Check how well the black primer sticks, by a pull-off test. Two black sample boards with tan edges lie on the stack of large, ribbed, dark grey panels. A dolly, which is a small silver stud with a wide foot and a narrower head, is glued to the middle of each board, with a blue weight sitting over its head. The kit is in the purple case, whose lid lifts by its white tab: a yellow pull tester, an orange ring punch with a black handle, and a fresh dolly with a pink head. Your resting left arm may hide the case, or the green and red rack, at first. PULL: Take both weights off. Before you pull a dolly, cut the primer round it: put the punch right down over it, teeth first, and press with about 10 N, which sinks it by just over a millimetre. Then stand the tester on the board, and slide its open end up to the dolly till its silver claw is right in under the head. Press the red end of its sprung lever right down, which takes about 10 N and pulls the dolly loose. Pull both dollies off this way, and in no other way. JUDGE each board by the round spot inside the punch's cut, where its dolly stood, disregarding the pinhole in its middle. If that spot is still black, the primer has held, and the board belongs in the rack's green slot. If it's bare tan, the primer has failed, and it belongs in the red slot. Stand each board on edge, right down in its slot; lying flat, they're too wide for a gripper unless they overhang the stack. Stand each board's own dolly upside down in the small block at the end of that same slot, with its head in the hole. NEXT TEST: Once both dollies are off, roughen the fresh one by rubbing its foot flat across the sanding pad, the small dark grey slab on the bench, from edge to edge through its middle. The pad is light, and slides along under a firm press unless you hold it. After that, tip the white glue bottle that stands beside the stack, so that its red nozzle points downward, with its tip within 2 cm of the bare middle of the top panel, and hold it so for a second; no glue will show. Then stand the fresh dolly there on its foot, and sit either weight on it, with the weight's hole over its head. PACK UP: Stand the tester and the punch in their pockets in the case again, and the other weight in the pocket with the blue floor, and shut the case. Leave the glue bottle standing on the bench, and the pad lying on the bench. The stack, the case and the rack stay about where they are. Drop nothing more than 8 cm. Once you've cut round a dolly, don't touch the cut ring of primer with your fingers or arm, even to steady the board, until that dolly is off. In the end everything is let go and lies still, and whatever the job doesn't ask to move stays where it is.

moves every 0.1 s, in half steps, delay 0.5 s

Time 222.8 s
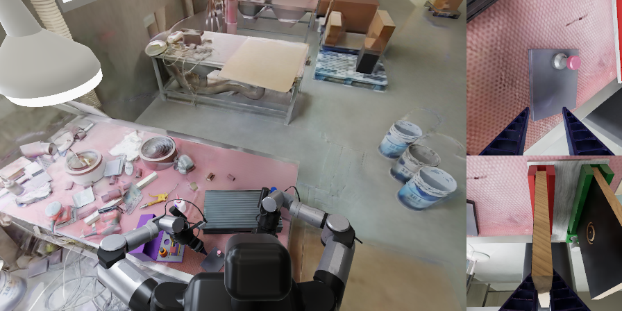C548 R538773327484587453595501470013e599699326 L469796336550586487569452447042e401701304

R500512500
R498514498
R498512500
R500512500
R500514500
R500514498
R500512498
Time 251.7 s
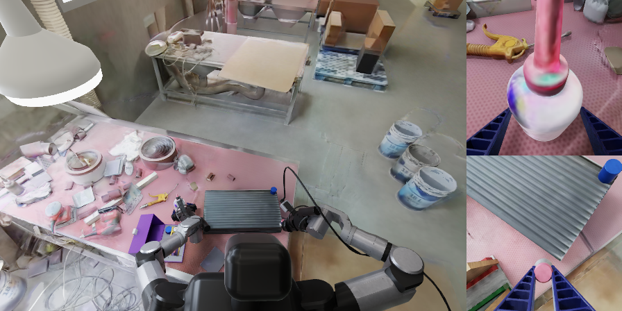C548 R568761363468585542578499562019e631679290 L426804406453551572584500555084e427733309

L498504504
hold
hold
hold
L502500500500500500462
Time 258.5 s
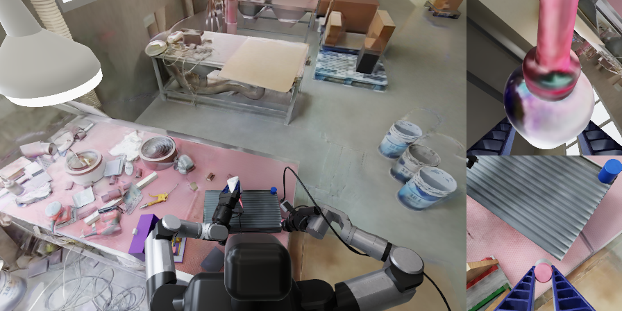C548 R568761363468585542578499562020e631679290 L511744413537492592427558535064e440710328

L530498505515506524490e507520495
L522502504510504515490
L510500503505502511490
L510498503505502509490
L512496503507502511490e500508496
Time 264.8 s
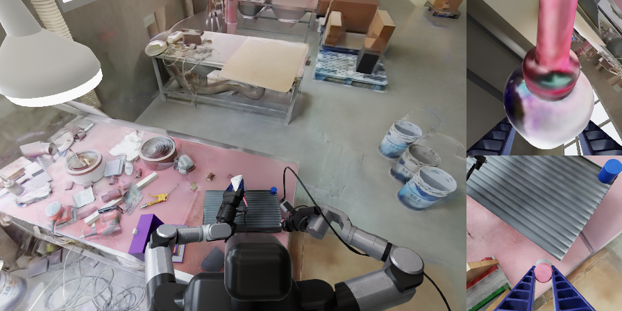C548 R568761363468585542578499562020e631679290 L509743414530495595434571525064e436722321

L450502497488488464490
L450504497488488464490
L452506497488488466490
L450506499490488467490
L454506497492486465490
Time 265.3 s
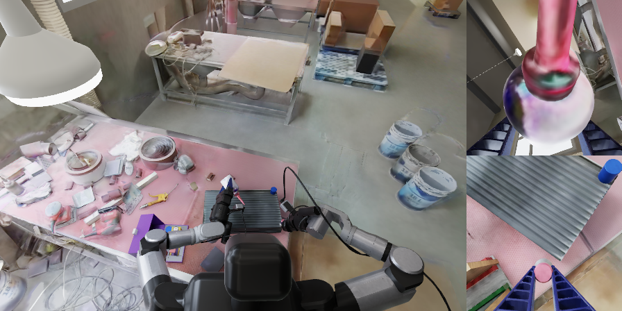C548 R568761363468585542578499562020e631679290 L496743413521501598459591508064e428724317

L452510497492486465490
L454512497494486465490
L452512499494484467490
L456514499494484465490
L456514499496484465490e497526475
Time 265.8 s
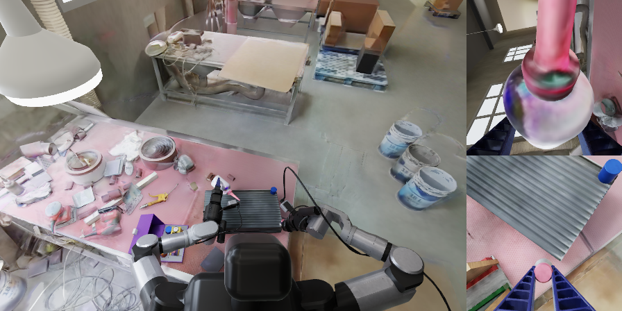C548 R568761363468585542578499562020e631679290 L482745412509506599490599495064e423726312

L456518497496482467490e501528474
L458520497498482466490
L458520497498482466490
L456522499498480468490
L458522499500480468490
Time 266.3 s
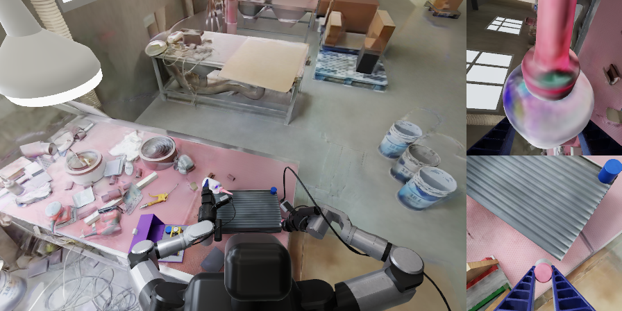C548 R568761363468585542578499562020e631679290 L470749411497510599523597491064e421730307

L458526499500480468490
L458526499499478470490
L460526498499478470490
L460526498501478468490
L458528499501478468490
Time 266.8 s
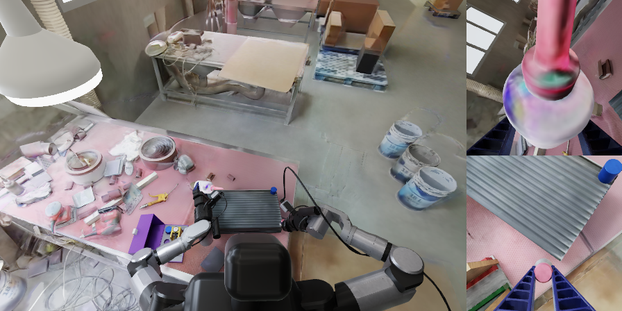C548 R568761363468585542578499562020e631679290 L460755411484515598554584496064e422735303

L460528500501478470490
L460526498499478470490
L460526498500478468490
L460526500501478468490
L460528500501478470490
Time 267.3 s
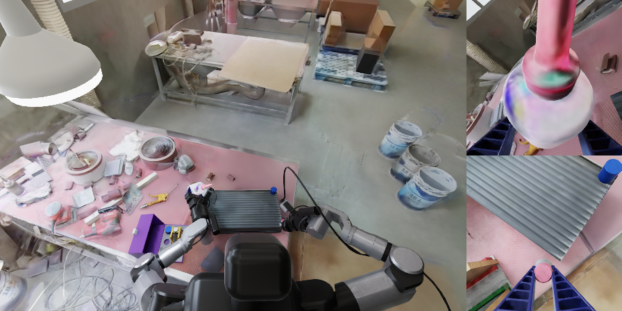C548 R568761363468585542578499562020e631679290 L449762410470521593576565509064e425740300

L460528498501478470490
L462530498501478468490e517514492
L462534498500478468490e519514494
L460542500500478468490
L462542500501480472490
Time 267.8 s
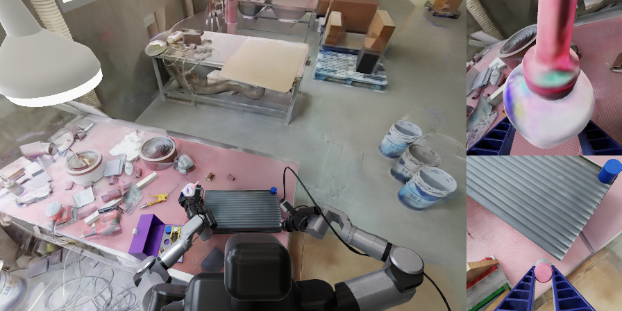C548 R568761363468585542578499562020e631679290 L439769409459531586587541527064e428743298

L478530500500488484490
L488526501501492488490
L490528501501494488490
L488526501501494492490
L492522501501494492490
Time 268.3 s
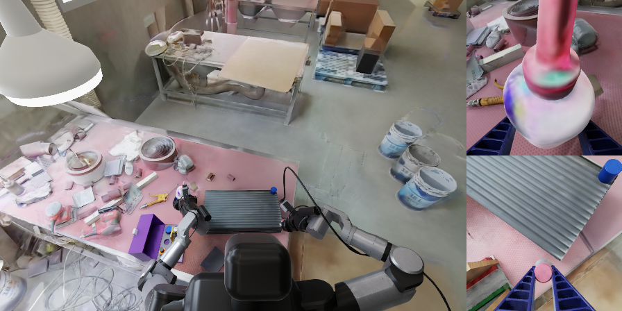C548 R568761363468585542578499562020e631679290 L429778409453544577588515545064e432745297

L496518502501496494490
L496512502501498494490
L496510504501498494490
L494512501501496494490
L496514502
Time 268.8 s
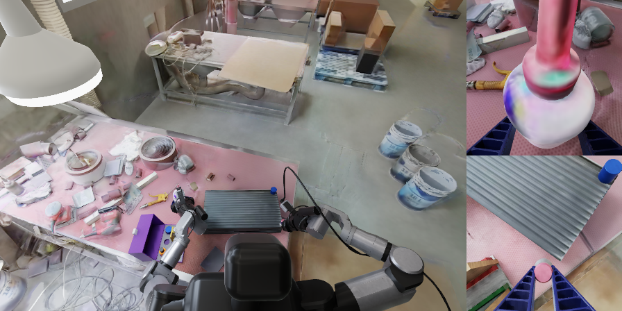C548 R568761363468585542578499562020e631679290 L426785408453548574586508550064e433746297

L500508504500498496490
hold
L502496504
L502496502
L502498502
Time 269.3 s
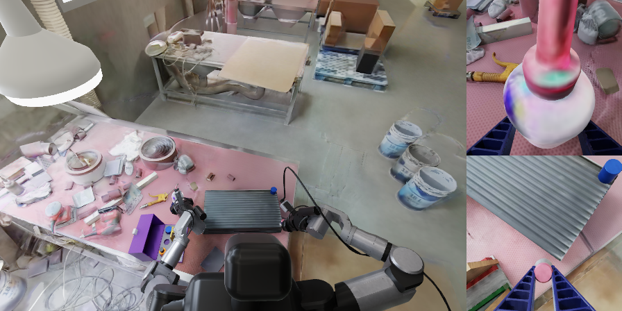C548 R568761363468585542578499562020e631679290 L424789408452550572585504553064e434746297

L502498502
L502498502
L502498502
L502498502
L502498502
L502498502
hold
L502504502
L500510502
L498516500
L498516500
L498516500
L498516500500500498490
L500516498
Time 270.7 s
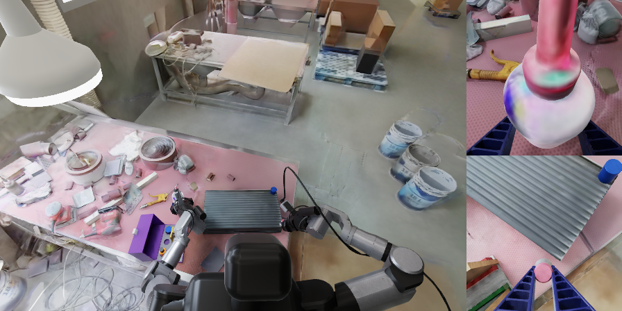C548 R568761363468585542578499562020e631679290 L424790409453550572584502553064e434746297

L498516498
L496518498
L496518498
L498518498500498500490
L498518498
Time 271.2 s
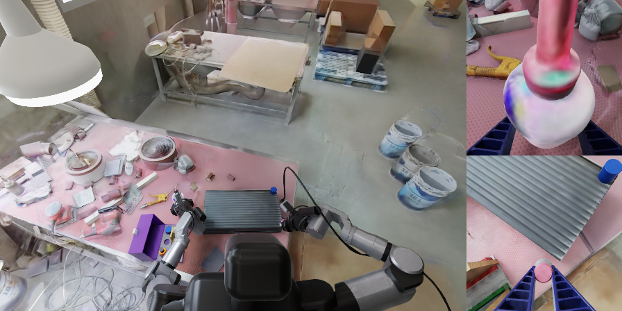C548 R568761363468585542578499562020e631679290 L424793409453550573585501553064e435746297

L500516500
L498514500
L500514500
L498514500498498498490
L500514500
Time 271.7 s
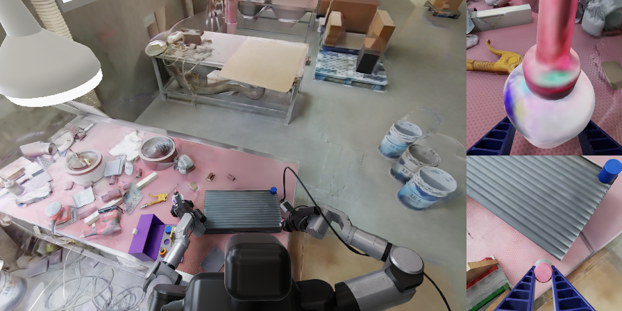C548 R568761363468585542578499562020e631679290 L424798409453550572584501554064e436747297

L500514500
L498512500
L498512500
L500514500
L500512498
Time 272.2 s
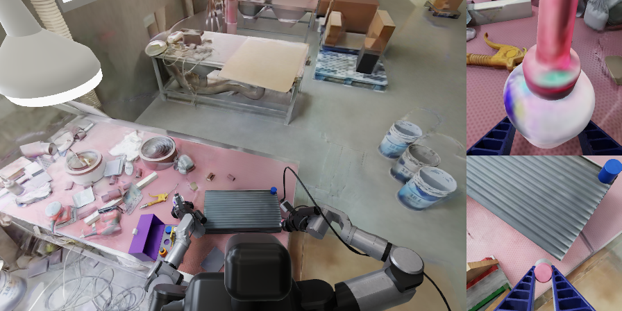C548 R568761363468585542578499562020e631679290 L424801409453551572583500555064e438747298

L500512498
L500514500
L500512500
L500508500
L500510500
